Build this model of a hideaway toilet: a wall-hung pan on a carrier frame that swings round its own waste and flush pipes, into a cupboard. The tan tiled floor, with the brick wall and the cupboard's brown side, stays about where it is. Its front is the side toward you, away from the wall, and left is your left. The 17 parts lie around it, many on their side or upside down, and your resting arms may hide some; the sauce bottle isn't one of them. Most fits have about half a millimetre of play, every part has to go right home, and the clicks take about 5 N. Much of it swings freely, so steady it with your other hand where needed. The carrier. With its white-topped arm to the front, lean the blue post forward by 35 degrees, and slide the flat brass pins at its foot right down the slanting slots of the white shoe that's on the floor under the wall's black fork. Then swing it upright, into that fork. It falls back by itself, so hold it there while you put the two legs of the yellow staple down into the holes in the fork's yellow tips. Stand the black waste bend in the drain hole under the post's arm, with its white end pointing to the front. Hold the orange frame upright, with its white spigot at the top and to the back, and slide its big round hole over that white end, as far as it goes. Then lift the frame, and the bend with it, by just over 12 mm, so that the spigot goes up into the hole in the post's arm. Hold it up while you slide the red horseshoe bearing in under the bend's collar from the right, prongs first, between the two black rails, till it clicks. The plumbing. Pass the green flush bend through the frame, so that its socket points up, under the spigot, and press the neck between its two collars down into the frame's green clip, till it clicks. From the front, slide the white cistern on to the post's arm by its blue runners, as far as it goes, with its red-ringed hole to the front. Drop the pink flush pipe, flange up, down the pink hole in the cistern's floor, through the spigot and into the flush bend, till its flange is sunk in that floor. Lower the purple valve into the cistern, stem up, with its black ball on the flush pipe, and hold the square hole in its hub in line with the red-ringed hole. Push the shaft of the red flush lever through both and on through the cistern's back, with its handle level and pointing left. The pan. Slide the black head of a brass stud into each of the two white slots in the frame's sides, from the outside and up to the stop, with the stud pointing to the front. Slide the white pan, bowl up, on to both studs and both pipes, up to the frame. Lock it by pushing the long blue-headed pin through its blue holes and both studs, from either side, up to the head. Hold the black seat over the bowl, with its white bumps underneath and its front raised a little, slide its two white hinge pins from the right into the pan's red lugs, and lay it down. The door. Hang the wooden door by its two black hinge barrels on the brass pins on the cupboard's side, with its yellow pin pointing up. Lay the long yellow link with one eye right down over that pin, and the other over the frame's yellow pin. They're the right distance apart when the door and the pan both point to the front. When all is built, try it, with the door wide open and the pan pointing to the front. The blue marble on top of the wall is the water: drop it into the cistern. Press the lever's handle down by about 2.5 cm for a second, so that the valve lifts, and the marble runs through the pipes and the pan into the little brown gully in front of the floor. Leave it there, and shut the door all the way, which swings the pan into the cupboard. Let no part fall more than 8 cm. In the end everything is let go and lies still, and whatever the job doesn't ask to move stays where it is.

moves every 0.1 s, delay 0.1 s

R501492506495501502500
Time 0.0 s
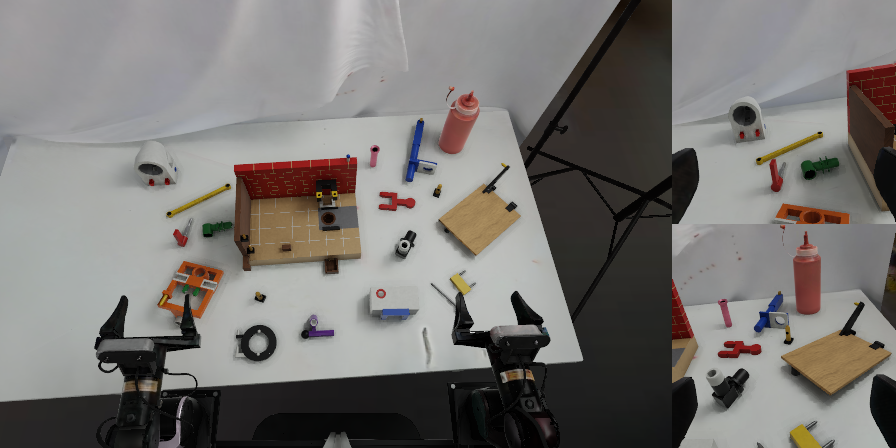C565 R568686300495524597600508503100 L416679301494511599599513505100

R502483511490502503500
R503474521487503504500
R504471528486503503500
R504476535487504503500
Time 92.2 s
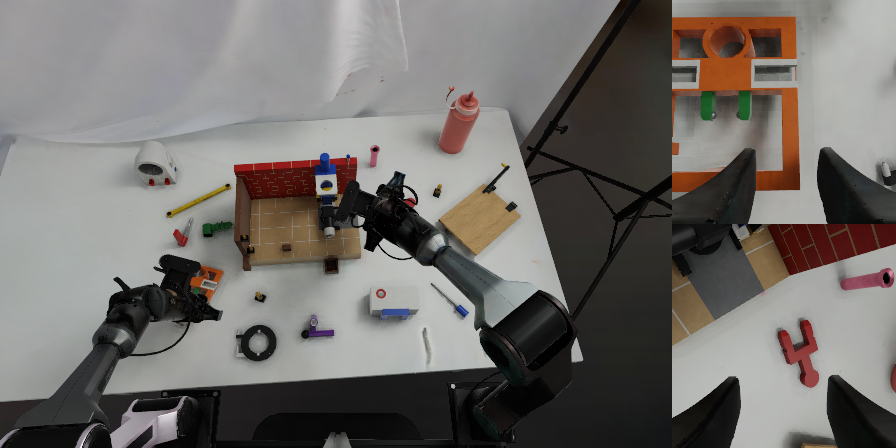C565 R523697353500585553542452577050 L423718307508596525597499474034

R513481504503520517500
R513481504502520516500
R510484503502514511500
R506487502503509506500
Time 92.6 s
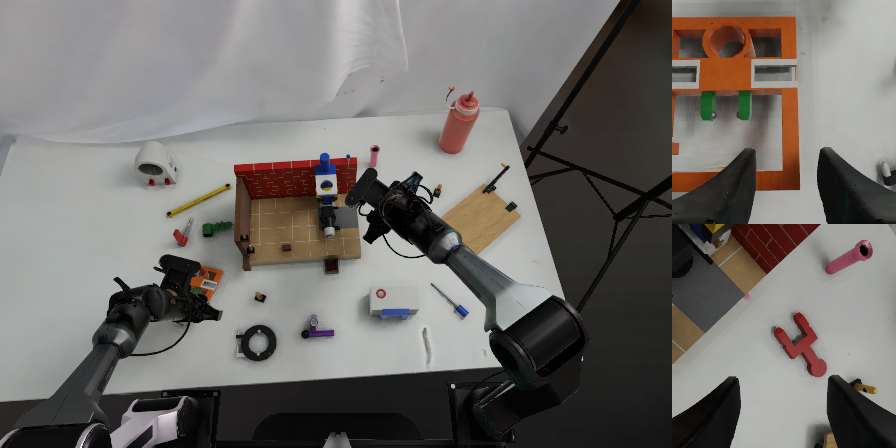C565 R526695353497585553564461566050 L423718307508596525597499474034

R504488502503505503500
R504489502503503502500
R504489502503501501500
R504489502503501501500
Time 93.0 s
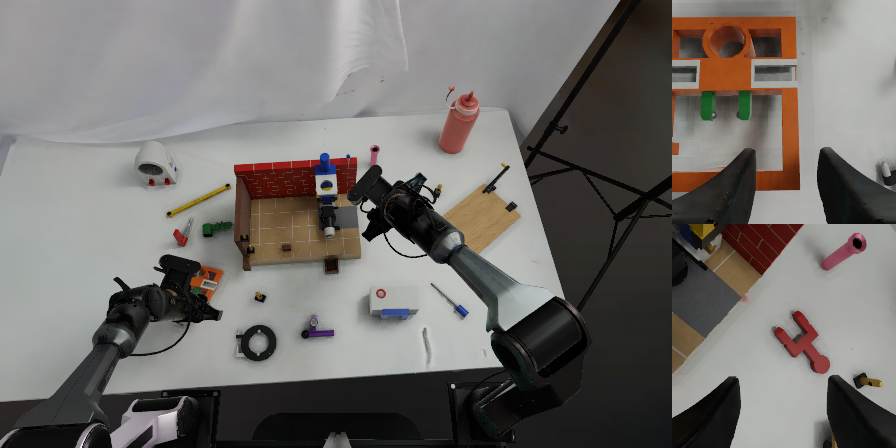C565 R526694353497585553569463563050 L423718307508596525597499474034

R504491502
R503495502
R502497501
hold
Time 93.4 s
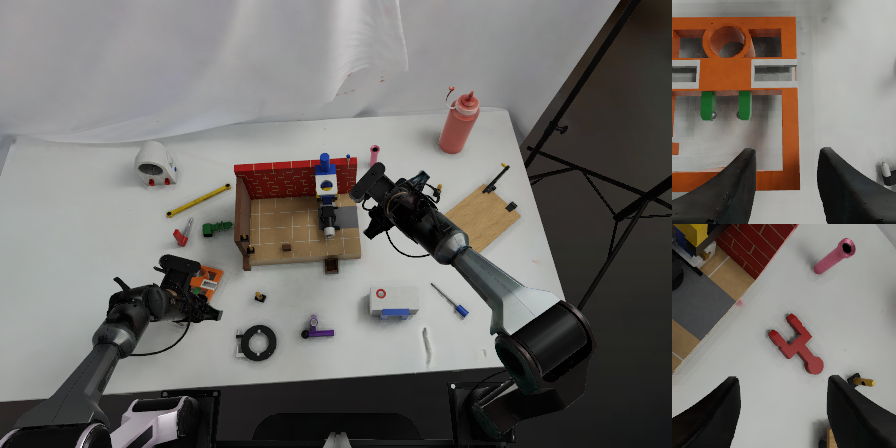C565 R527692354496584555570463562050 L423718307508596525597499474034

hold
R503497501500506505500
R506495501500512510500
R508494501499516513500
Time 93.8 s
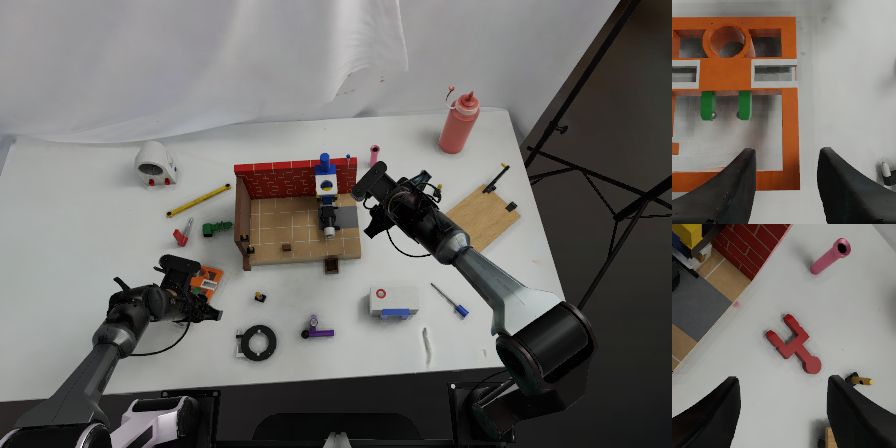C565 R528691354496583555572464559050 L423718307508596525597499474034

R508496501498518515500
R507502502496519515500
R507507503494519514500
R507511504493519514500
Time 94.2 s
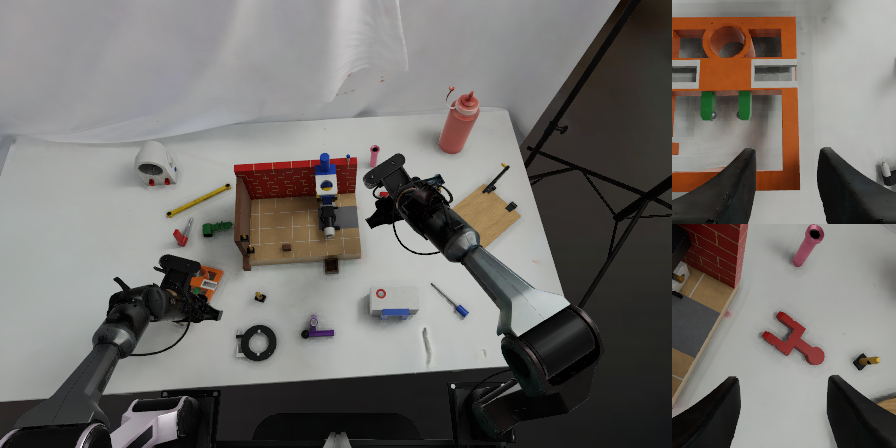C565 R531690355495584555587477543050 L423718307508596525597499474034

R506514505492519513500
R506516505491519513500
R506516505491519512500
R506516504491520512500
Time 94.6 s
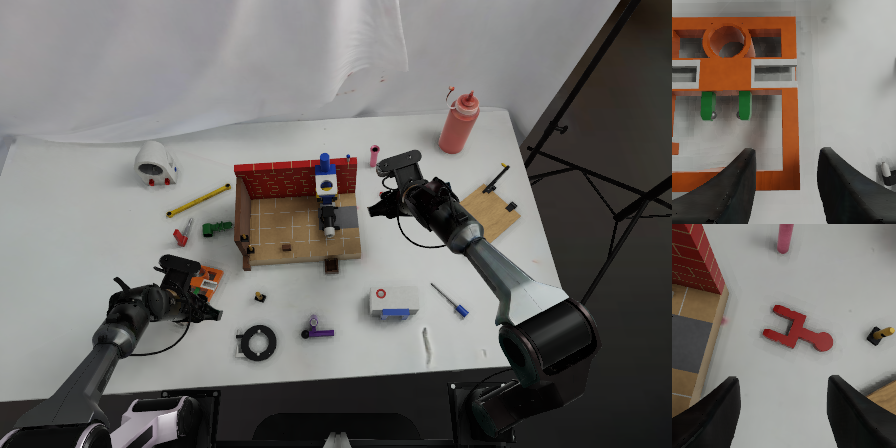C565 R534693356494586550597492524050 L423718307508596525597499474034

R506516504490520512500
R505516504490520512500
R505515504490519512500
R504515504491519512500
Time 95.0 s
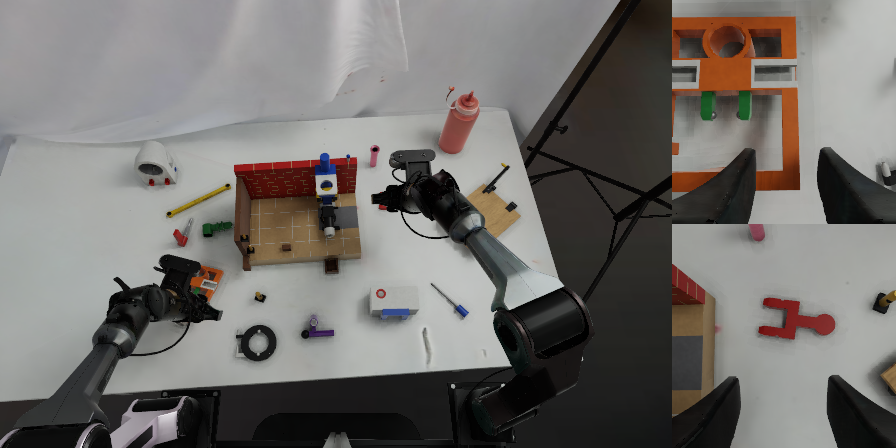C565 R536698358493590543600508499050 L423718307508596525597499474034

R505515504491519512500
R504515503491520512500
R504515503491520512500
R504515503491520512500
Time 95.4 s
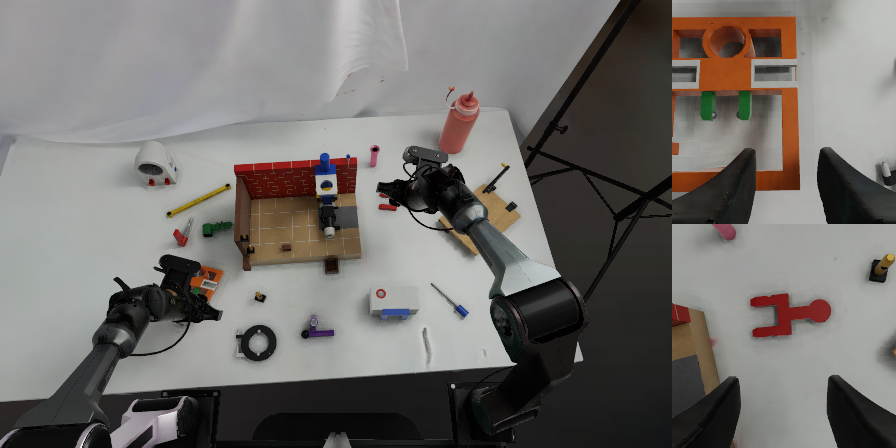C565 R538701359492592538596518479050 L423718307508596525597499474034

R504515504490519512500
R504514504490519512500
R503514503490519512500
R503513503491519512500
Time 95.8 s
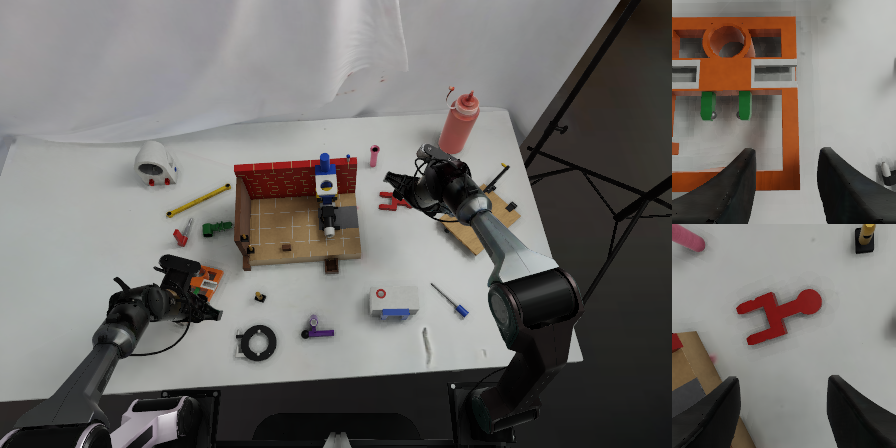C565 R540705361488594533586526456050 L423718307508596525597499474034

R503513503491520512500
R503513503490520512500
R502513503490519512500
R502513503490519512500
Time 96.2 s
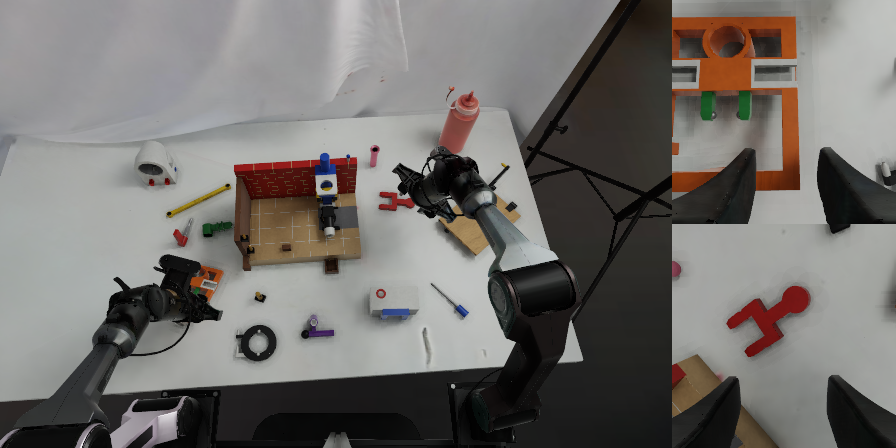C565 R542708362484594528569531435050 L423718307508596525597499474034

R502513503490519512500
R502512504490519512500
R502512504490519512500
R502511504490519512500
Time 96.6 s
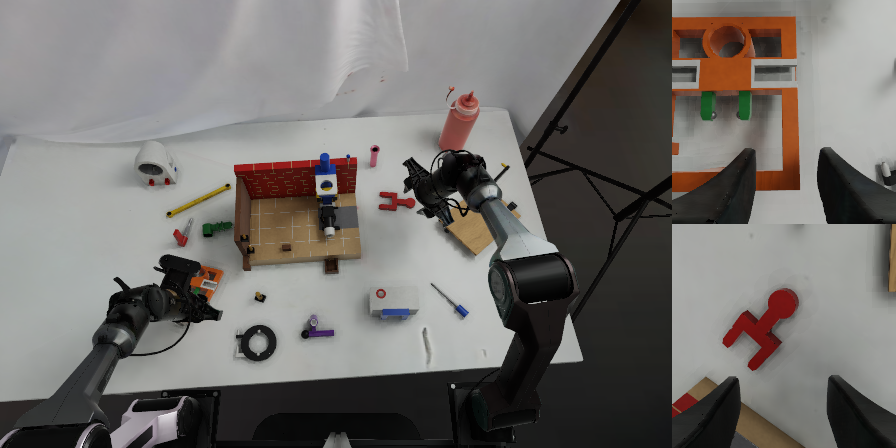C565 R544711364478595524549532419050 L423718307508596525597499474034

R502511504490519512500
R502511504490519512500
R502511504490519512500
R502510504490519513500
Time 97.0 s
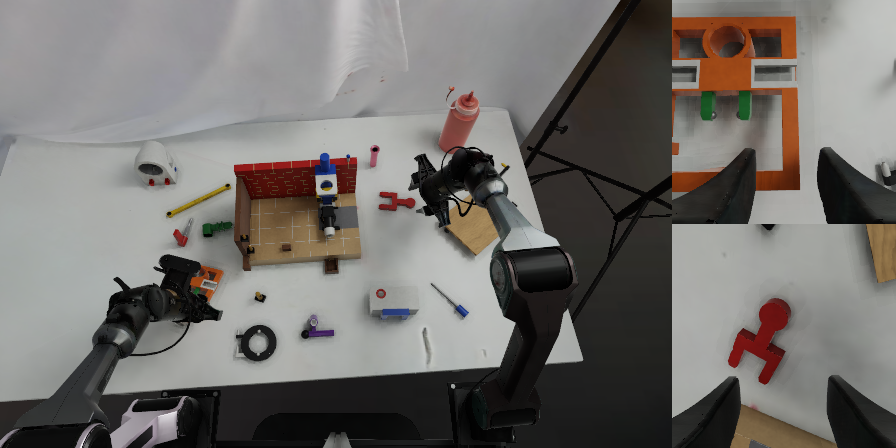C565 R546714366473594522526529408050 L423718307508596525597499474034

R502510504489518513500
R502509504489518513500
R502509504489518513500
R502509504489518513500
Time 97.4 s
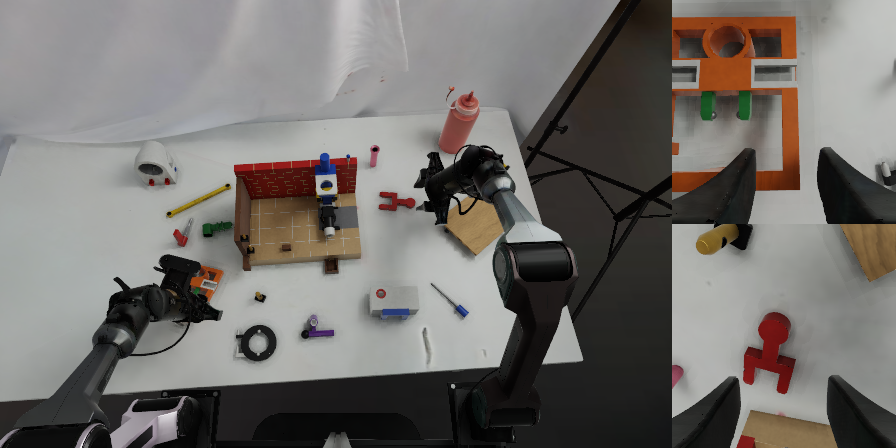C565 R548716369466592520501522402050 L423718307508596525597499474034

R502508505490518513500
R502508505490518513500
R502508505490518513500
R499506503492512510500
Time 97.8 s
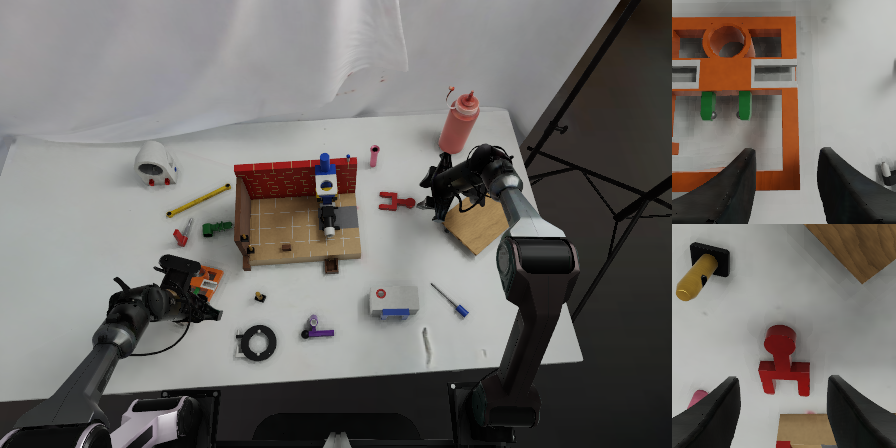C565 R550718371460589520477512403050 L423718307508596525597499474034

R496507502494507507500
R493508501495504506500
R493509501496503505500
R493510501496503505500
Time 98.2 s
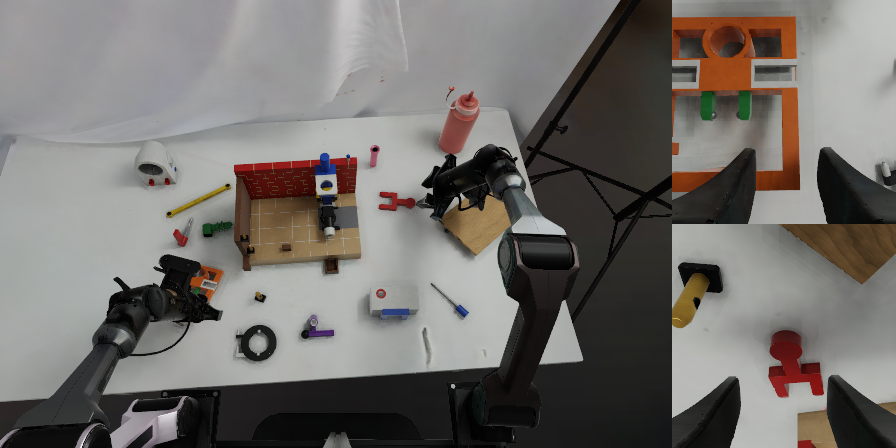C565 R550719372457588520467505406050 L423718307508596525597499474034

R493510502496503505500
R494508502497503504500
R496505502498502503500
R496503502
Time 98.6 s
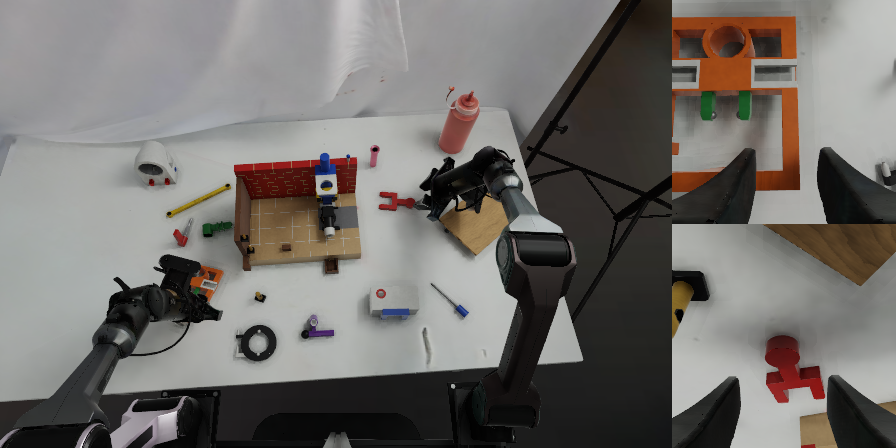C565 R549722372455587519464501407050 L423718307508596525597499474034

R496503501
R496503501
R496502501
R497502500
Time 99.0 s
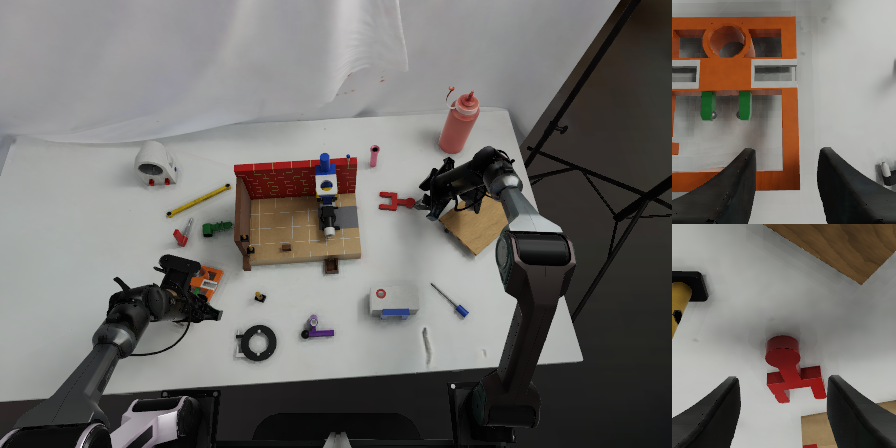C565 R549722373455587519463501407050 L423718307508596525597499474034

R498501500
hold
hold
hold
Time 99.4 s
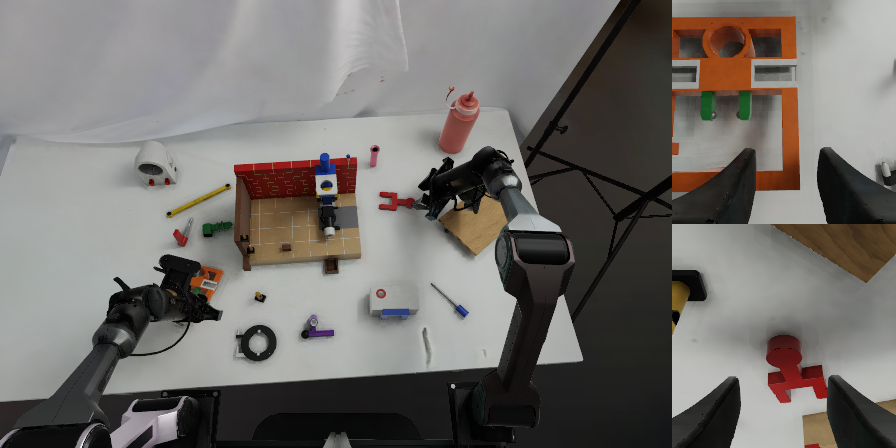C565 R549722373454587519463500407050 L423718307508596525597499474034

hold
R495507500 L503508502
R492513501500500499500 L504515504
R491516503 L505518505
R492512502 L505512504
R493511502 L504510504
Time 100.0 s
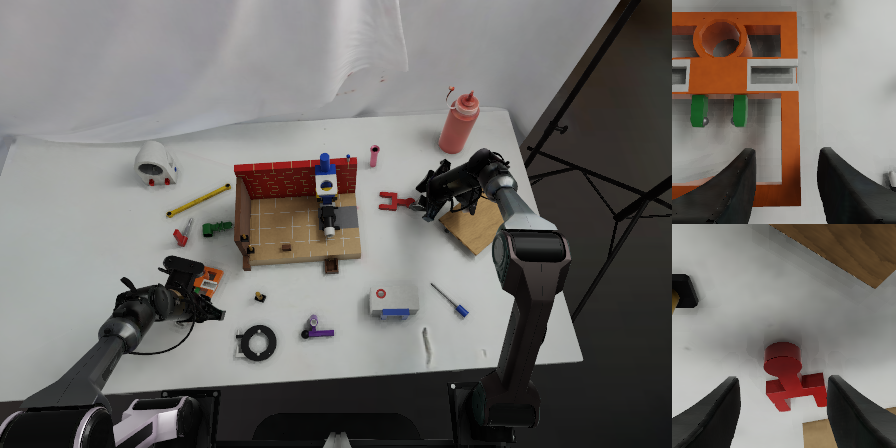C565 R547725373454587518463500407050 L423722307507597524597499475034

R493510501 L503509503
R493511501 L503510503
R495508501 L502506502
R495508501 L502506502
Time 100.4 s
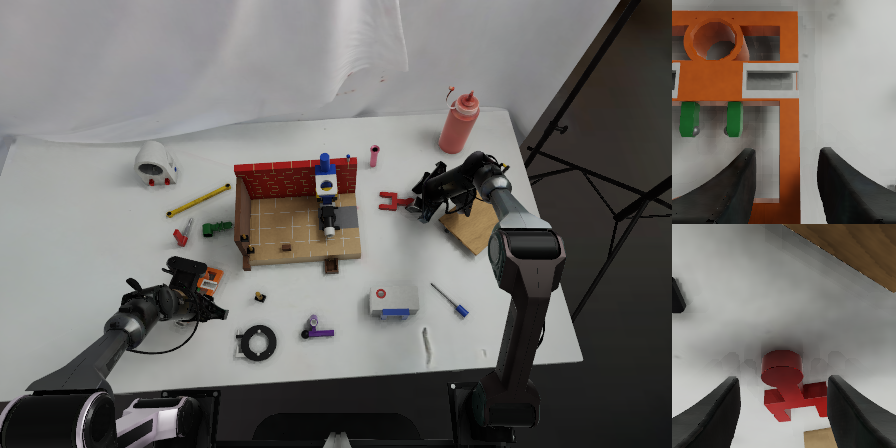C565 R546728374454587518462500407050 L423725308507597525597499476034

R495508501 L503507502
R494509502 L503509503
R494508502 L502508503
R496505502 L502505501
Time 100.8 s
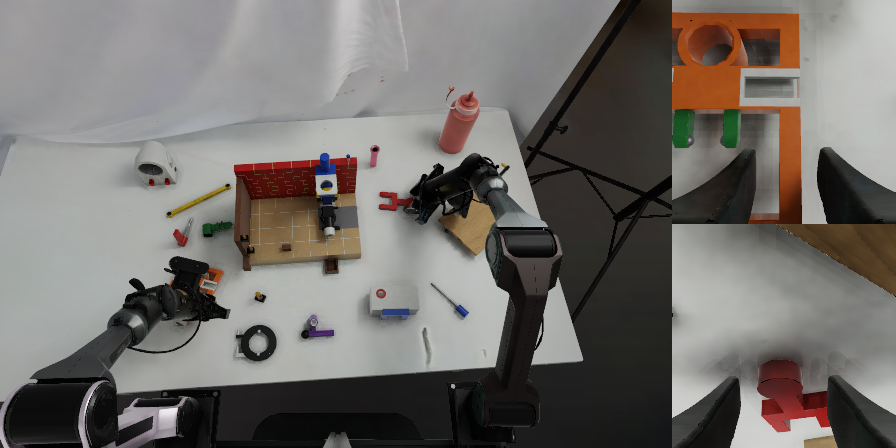C565 R545731374454587518462499407050 L424727309508597525597499476034

R497502502 L502503499
R498500502502500499460 L502502499500501500465
R498500502502500499460 L502502499500501500465
R498500501502499500465 L502501499500501500481
